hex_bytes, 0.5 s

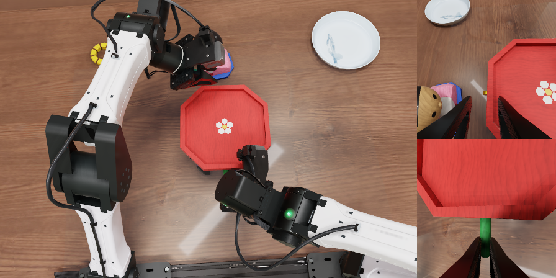R 32 753 158, -35 82 45, 92 39 2, 11. L -6 688 389, 72 69 5, 3 4 -100, 30. Camera 850, -2 94 33, 100 2 0

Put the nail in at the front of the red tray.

800800800800800800FFF7B881F85A7CB7FA7EEAE3
